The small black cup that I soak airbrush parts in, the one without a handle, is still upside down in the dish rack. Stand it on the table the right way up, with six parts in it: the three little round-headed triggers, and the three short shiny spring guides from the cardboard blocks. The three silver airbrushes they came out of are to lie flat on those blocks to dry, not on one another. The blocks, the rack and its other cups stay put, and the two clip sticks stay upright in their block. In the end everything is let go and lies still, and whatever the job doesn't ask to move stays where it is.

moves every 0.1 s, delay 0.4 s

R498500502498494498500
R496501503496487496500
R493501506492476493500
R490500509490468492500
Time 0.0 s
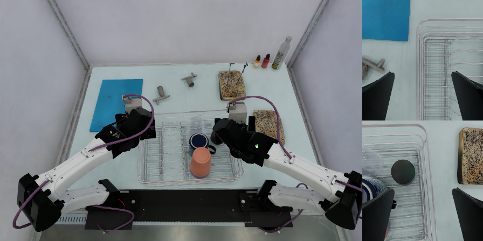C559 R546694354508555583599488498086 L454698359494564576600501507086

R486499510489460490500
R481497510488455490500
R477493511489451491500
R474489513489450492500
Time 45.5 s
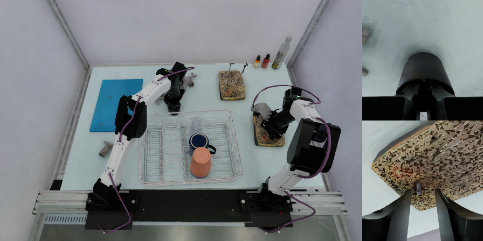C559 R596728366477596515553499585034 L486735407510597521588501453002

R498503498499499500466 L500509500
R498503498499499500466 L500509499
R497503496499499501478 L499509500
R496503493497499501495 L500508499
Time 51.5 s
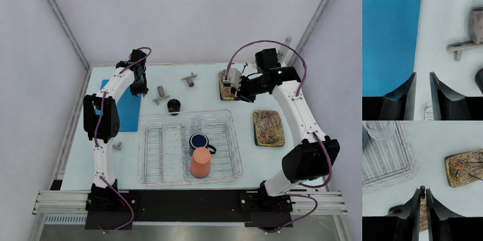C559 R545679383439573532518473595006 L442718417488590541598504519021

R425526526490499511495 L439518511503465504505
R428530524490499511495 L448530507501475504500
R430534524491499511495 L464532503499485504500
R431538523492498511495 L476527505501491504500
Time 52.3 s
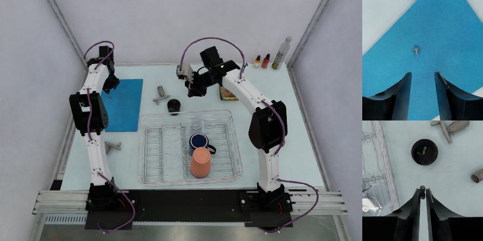C559 R501699400427567514511492599006 L404721426461586533566501575034

R474492505499499508495 L492506502501496503500
R481484503501499507495 L492506501501496503500
R484483500501499507495 L493506501501496503500
R487486498501499506495 L494505500500497503500
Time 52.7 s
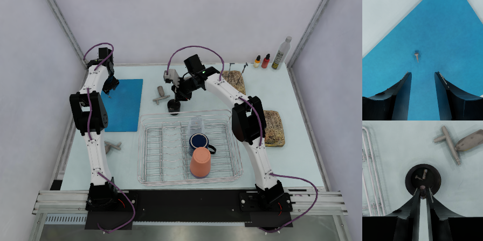C559 R486714406424565507509500600006 L403723427460585534565500576034

R488489497500499505495 L496503499
R488490497500499505495 L497502499
R490491497500499504495
R492492498501499503495
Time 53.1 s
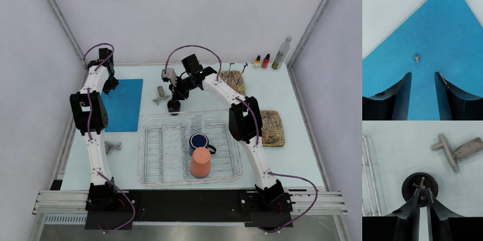C559 R484714407423563507510501600006 L402724428458584534564501577034

R495494499
R499495501
R501496501
R502497501
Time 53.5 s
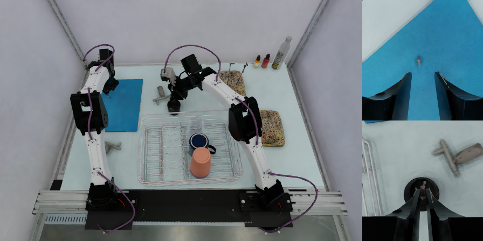C559 R481713407421561506509502600006 L401725428456584533563502578034

R502497501
R502497501
R501497501
R501497500
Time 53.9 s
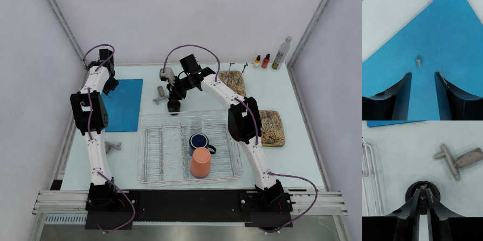C559 R480712406420560506509501600006 L401725428456584533562502578034

R501497500
R501497500
R501497500
R501498500
R501498500
R501498500
R501498500
R501498500
R501498500
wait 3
R500502500
R500503500
R501503500
R501503500 L495507501500503499500
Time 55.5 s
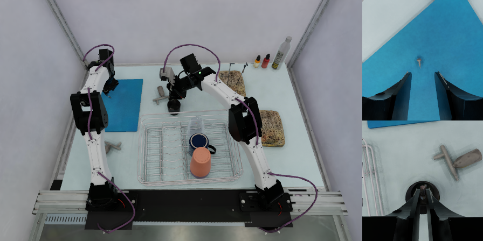C559 R480711406420559506509501600006 L401725428456584533562502578034

R501503500 L489515502500506499500
R500502500 L488518503501507499500
R500502500 L488515507503507500500
R501502500 L493509511504506500500
R501502500 L499505513505505500500
R500502500 L502503513505504500500
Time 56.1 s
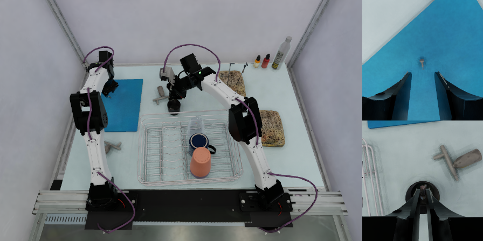C559 R480711406420559506509501600006 L399729426457585531564504577034

R500502499 L502505509504503500500
R501514499 L502505507503502500500
R502525498 L501504507503502500500
R502533498 L501502507503501500500
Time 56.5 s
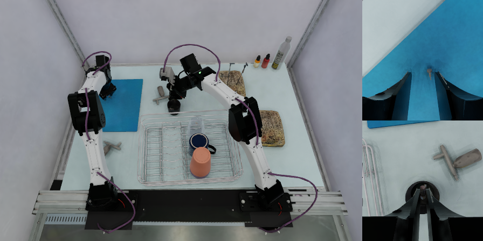C559 R480711406420559507509501600006 L396733426459585533567504574034

R500530500 L501502506
R497519505504500502495 L502502505
R495515507505500503495 L502502505
R496510507504500503495 L502502504
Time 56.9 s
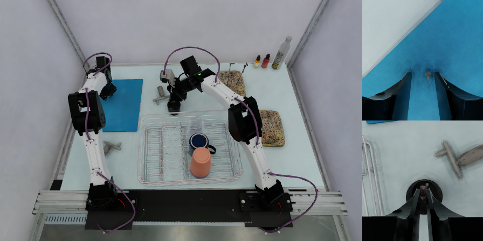C559 R481716405421561505509503600006 L396734427459585534567503574034

R497507505503500502495 L502502504
R497504504 L501502503
R497504503 L501502502
R499505502501500501514 L501502501500501500466
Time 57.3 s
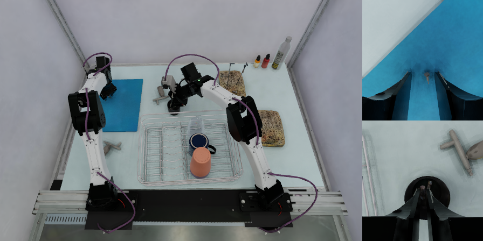C559 R482724404421561505509503600006 L396734427459584535567502574034

R499505502500500501511 L501502500499501500466
R499505501500500500510 L501503500499501500478
R499505500 L500502499499500500494
R499505500 L500502499499500500494
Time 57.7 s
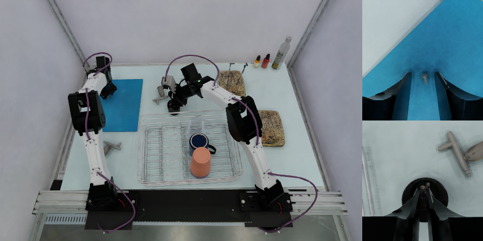C559 R481724405420560506509502600006 L396734428459584536568501574028

R500505500 L500502499499500500494
R500493500 L500493500
R500482499 L500484499
R501464500 L500479500
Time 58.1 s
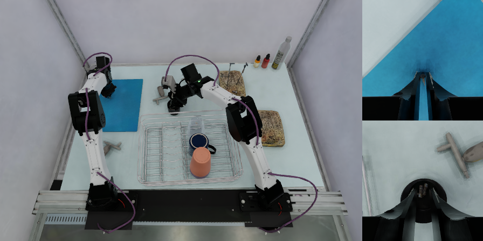C559 R481724406420560507509501600017 L397734428460584537568501573007

R502446501 L500475500
R520442504501510502500 L500479500
R539448504500521503500 L500485498
R563462505498530503500 L500488498
R576460518502536506500 L500488499
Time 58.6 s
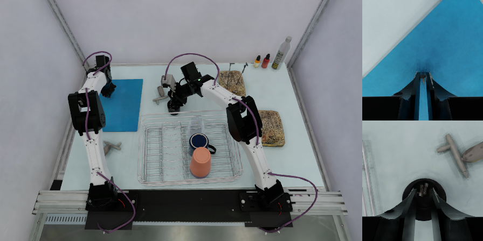C559 R481720406420560507509501600017 L397733428460584536568501573007

R571462528507540508500 L499487500
R563470528509543507500 L499487501
R556477525510544507500 L511481499502503500494
R556479525510546507500 L522477497501507500494
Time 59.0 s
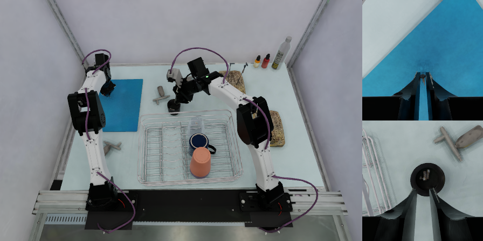C559 R491710404422561517524504597017 L397731428460585535568502573007

R561478526511547507500 L542468491500514499494
R569476530512549507500 L560458487500520499494
R570476530513550507500 L576453483500525498494
R569479527512550507500 L582454481499527498494
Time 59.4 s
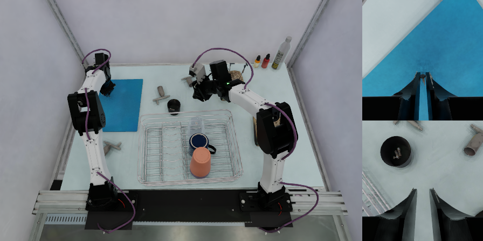C559 R513708407436558550562501579017 L397731428460585535569503573007

R570484524512548506508 L581462478498527497494
R575488523512546505508 L579472475496527498494
R579498522512546504527 L579480472494528498494
R580506521513547503522 L580484471494528499494
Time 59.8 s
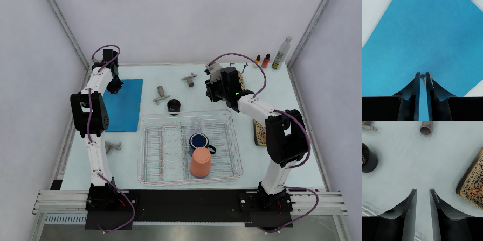C559 R529707412458553573586498551017 L413721426468585541580502559007

R565514523512538502520 L581486472495529499494
R551525526510529502505 L581485474496529499494
R535527524506519502500 L581486478498529498494
R524523520505512501500 L581489480498529498494
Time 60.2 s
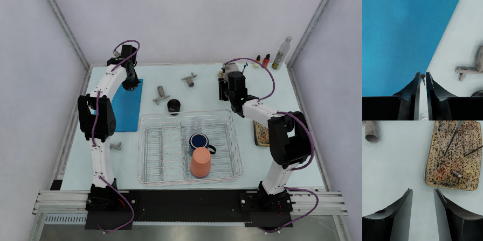C559 R548709416490548587599497513038 L438713421481587546594502535007

R515508514505508501500 L575500481497527499494
R510497511506506501500 L568512481495526500494
R509493508505505501500 L550519483494520501494
R509494507504505501500 L534520486494515501494
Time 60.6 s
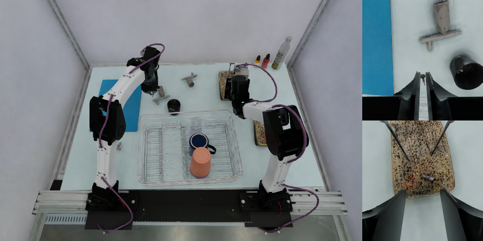C559 R560718422512543589599496488049 L463710414496589545600502506007

R509496505503505501500 L518512492496508501494
R509497505503505501500 L509505497499504500494
R508498505502504501500 L506503498
R506499504501503501500 L506504498
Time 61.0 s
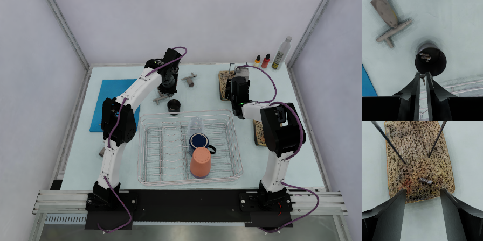C559 R561719424513541590599497487049 L484711409508590542598501480007

R503499502 L506504498
R500497502 L506504498
R498496502 L505504498
R498496502 L504504498
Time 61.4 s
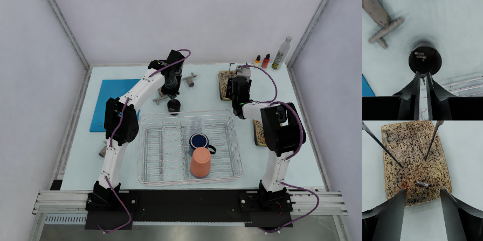C559 R563719425516540590599498483049 L485712409508591542598501478007

R498496502 L503504499
R498497502 L501504500
R499499500 L500503500
R499500499 L500502501
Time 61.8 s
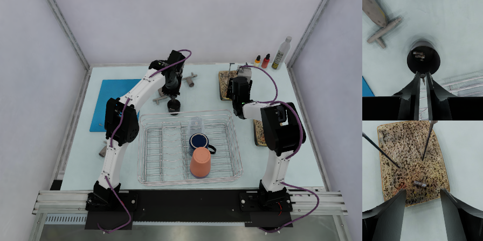C559 R564719425517540590598498482049 L486712409509591541597501477007

R499501499
R499502499
R499501499
hold
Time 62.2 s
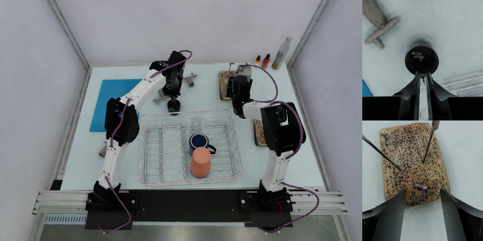C559 R564718426517539591598499482049 L487712408509591541597501477007

hold
hold
hold
hold
hold
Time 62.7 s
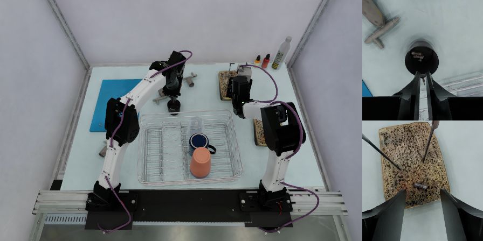C559 R564719425517539590598499482049 L487713408509591541597501477007

hold
hold
hold
L500509502
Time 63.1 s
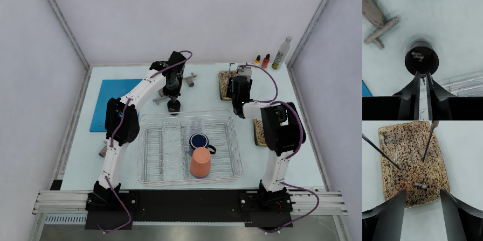C559 R564719425517540590598498482049 L487713408509591541597501477007

L499519503
L499528503
L498533501
L499530502
L500527504
L499524504
L499523503
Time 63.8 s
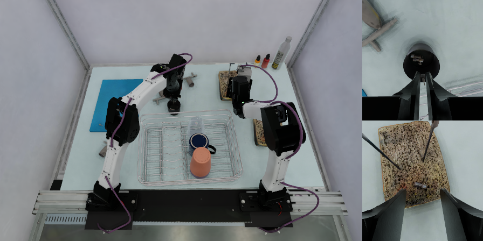C559 R564719425517540590598498482049 L487718409509591541597501477007

L498516502
L498511502
L498506501
L497505500
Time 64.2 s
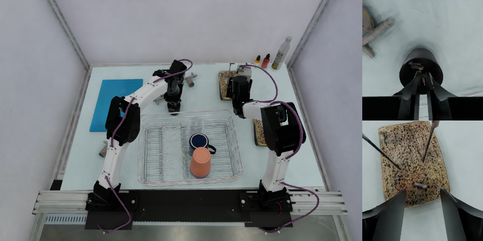C559 R564719425517540590598498482049 L487726409509591541597501477007

L496505499499500500514
L496505498498500501511
L496504498498500501510
L497503499
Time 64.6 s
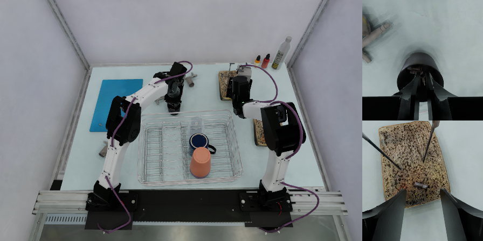C559 R564719425517540590598499482049 L487727410510590542597500477007

L497502499
L498501498
L499489498
L499476498
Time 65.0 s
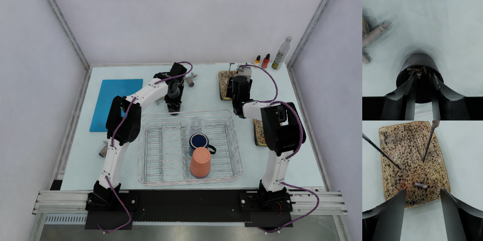C559 R564719425517540590598499482049 L487728409510590541597500476018

L499460498
L500445501
L483448496501492500500
L463458488500485500500
L436477478498474501500
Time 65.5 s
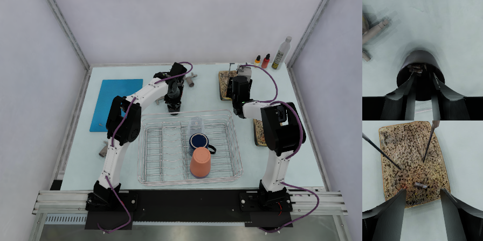C559 R564719425517540590598499482049 L487727409509591540597501476018

L416478477500464501500
L408476481505457501506
L410476487509455500506
L414481489511455500507
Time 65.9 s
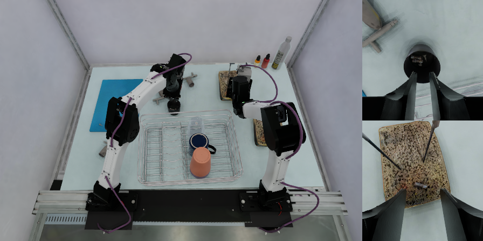C559 R564719425517540590598499482049 L482718406507592538598501482018

L416485490511455501500
R500507508 L415487490510455501505
R501513516 L414488489510455502500
R500519518 L413488487510456503505
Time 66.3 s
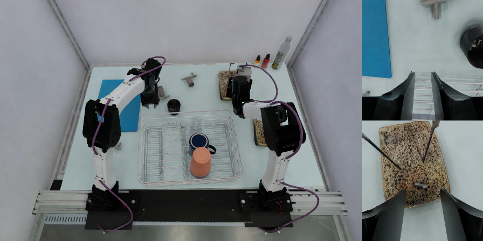C559 R564719425517540590598499482049 L453716397489593534598504520024

R502527516 L413489485509456504500
R504529508 L417489486509456504504
R505524505 L421490486508456504500
R505517504 L435501489507466504500
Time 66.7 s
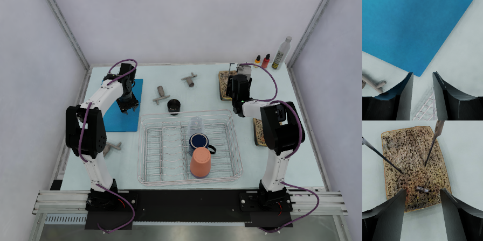C559 R563718428516538591598499482049 L431718392476593530584504554029

R505513503 L447511491506476504500
R506513502 L466517496504486504500
R506515501 L478517502504492504500
R506515500 L487509507505495505500
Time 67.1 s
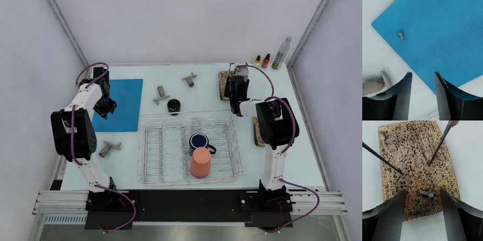C559 R562724430516540590599499483049 L406718387465591520556503583032

R506515499 L490505506504496504500
R507514499 L492500503503496504500
R507514499 L492497503502496504500
R507514498 L493497501501496504500
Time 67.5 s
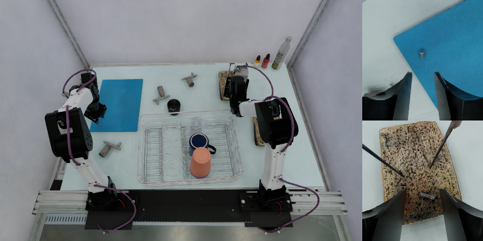C559 R562725431516538591599500483049 L397724385462591516544502590032

R506513498 L493498500501496504500
R504509498 L494498500501496503500
R501506497 L495498501501497502500
R500504497 L497499500
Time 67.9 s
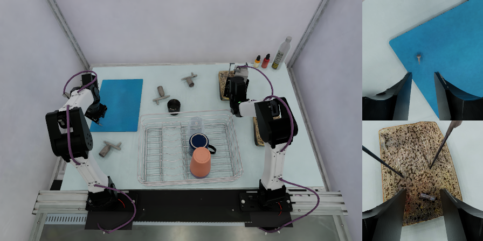C559 R563726432516538591598500483049 L396725386461590518544501590032

R500504497
R500505497
R501505497
R500504497
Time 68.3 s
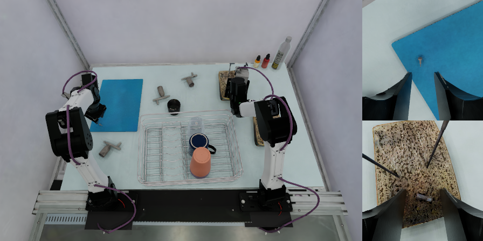C559 R564727432517538591598500482049 L395725386458589518541501591032

R500504497
R500504497
R500504497
R500504498
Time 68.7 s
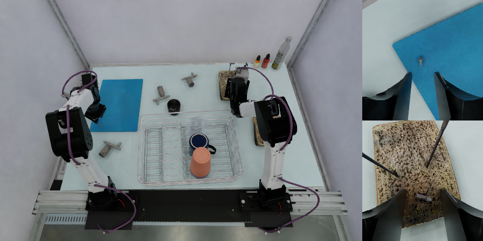C559 R564727432517538591598499482049 L395725386458589517541501591032

R500504498
R500504498
R500504498
R500504498
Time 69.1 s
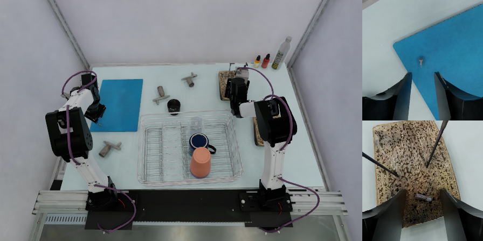C559 R564727432517538591598499482049 L394725386458589517541501591032

R500503498
R500504498
R500504498
R500503498
R500503498499500499460 L497508500
R500503498499500499460 L492517500
R500503498499500500462 L491522499
R500503498499500500479 L493526497
R500503498499500500479 L498523498
R500503498499500500479 L501518501500503500500
R500494498 L502514501500503500500
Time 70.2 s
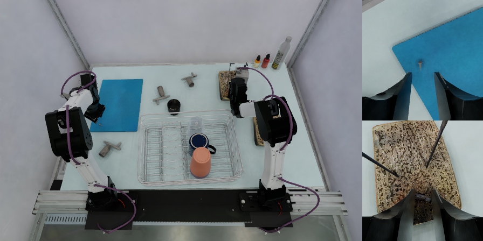C559 R564727432517538591598499482022 L393726386457589518539500592032

R500485498 L502512500
R500480498 L502510499
R500476498 L502510498499502499500
R499476501 L503509497498502499500
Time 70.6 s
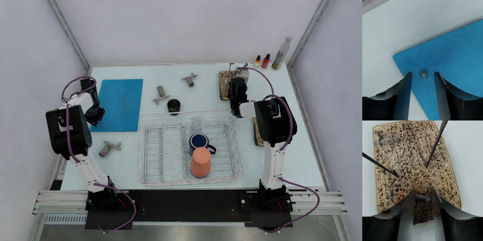C559 R564727432517538591598499482022 L391732386457589517539501592032

R499476503 L503508496498502499500
R498476506504500501490 L503507496498502499500
R498476507504500501490 L503506496498502499500
R489466501504494501490 L503505496498502499468
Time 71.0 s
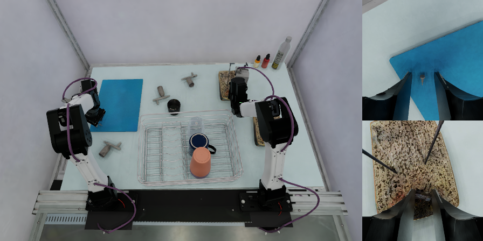C559 R564727430517541589598498482022 L391734386457588518539500592032

R479456496503488501490 L503505496498502499468
R463439487502478501490 L503505496498502499479
R450423482503470502490 L503504498
R435417476503461502490 L502502499
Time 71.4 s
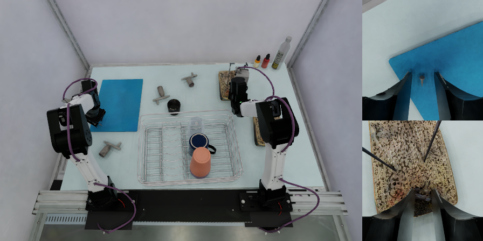C559 R564727429517543589598497482022 L391734386457588518539500592027

R426419473502456502490 L502502499
R421431474501453502490 L502493499
R417438477501451502490 L502484499
R414449478501450502490 L502479499
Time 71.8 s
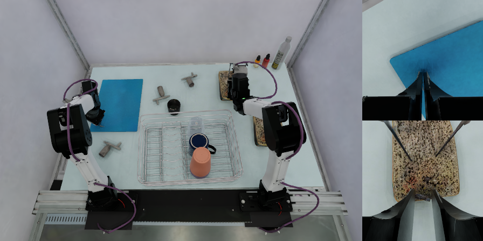C559 R557717423502548587600497500022 L391735386457589518540501592000

R412457478502450501490 L502474500
R410471482502449500490 L500474502
R408489485502449499490 L499475505
R409509488500450498490 L499477505504500501500
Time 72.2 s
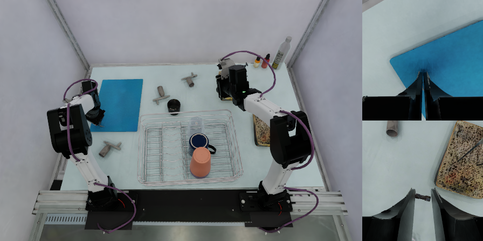C559 R537704414467554577592499540022 L391735385457589517540502591000

R411520488500451498490 L498478506504500501500
R417520491502454500490 L498478507504500502500
R424519493503457501490 L498479507504500502500
R442509495504466503490 L498485505503500501500
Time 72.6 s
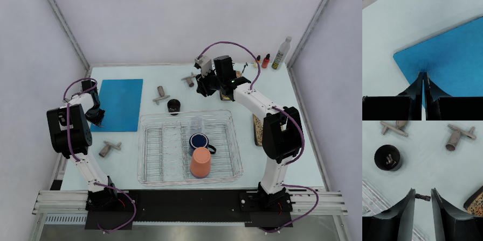C559 R512699409437558552564501577022 L392734384459590515541504591000

R457501497504474504490 L498494501
R475491496504484505490 L499501498
R483483498505490506490 L500504498
R487480501505493507490 L500504499
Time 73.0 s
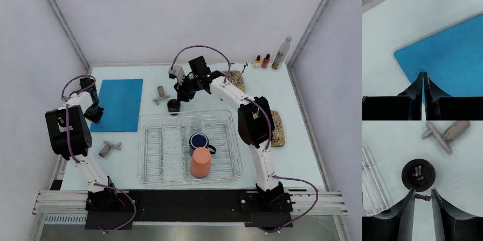C559 R489712407425564518527504596022 L392729386459589517541501591000

R488479504506495507490 L500503500
R488478506506496507490 L500504500
R487478507506496508490 L500503500
R488480507506497507490 L500503500
